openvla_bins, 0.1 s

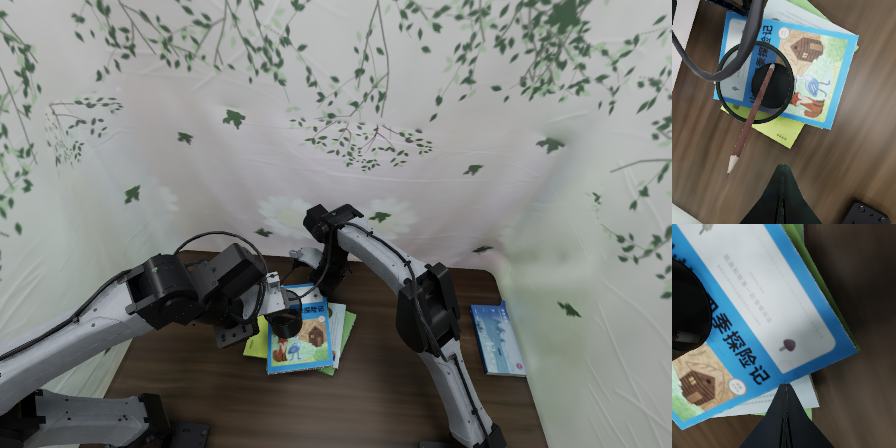R -30 172 835, -21 74 64, 45 -51 74, 0. L -164 186 640, 21 40 89, 35 82 -45, 0. Camera 826, 3 -68 -73

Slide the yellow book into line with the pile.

128 127 129 129 124 123 0 127 137 134 132 133 137 0
